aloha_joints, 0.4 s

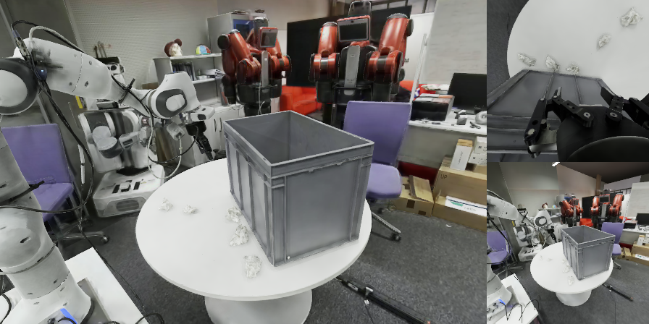R joints -6 0 7 -118 -4 130 23, 604 3 357, 20 -6 -98, 33 94 1, 87. Camera 57 -757 742, 64 65 -41, 68 -73 -7
[-0.108, 0.001, 0.127, -2.052, -0.065, 2.274, 0.399, 1.00]

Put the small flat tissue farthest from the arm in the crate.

[-0.064, 0.049, 0.164, -2.111, -0.117, 2.342, 0.623, 1.00]
